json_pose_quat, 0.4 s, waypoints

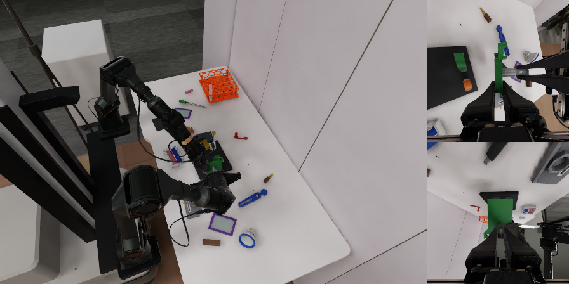R 321 -160 144, 21 77 -60, -98 16 -12, 11. L 303 -112 125, 35 -49 -80, -20 -87 44, 12. Camera 134 -627 959, 22 58 -78, 93 -36 0
{"right": {"position": [0.321, -0.160, 0.144], "rotation": [0.374, -0.599, 0.665, 0.244], "gripper": 0.011}, "left": {"position": [0.303, -0.112, 0.125], "rotation": [0.246, 0.947, -0.055, 0.201], "gripper": 0.012}}

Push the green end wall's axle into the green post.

{"right": {"position": [0.321, -0.159, 0.144], "rotation": [0.375, -0.596, 0.665, 0.249], "gripper": 0.022}, "left": {"position": [0.302, -0.111, 0.124], "rotation": [0.244, 0.947, -0.055, 0.200], "gripper": 0.000}}
